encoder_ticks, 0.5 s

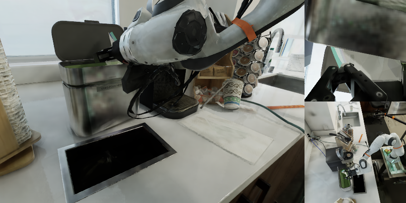R joints -11 36 41 -94 -138 143 112, 798 301 240, 97 7 -22, -11 97 -19, 65. Camera 277 486 319, 74 -53 -41, -57 -82 5
1924,2455,2520,974,474,3676,3325,65

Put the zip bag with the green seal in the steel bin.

1923,2441,2514,963,476,3682,3331,25
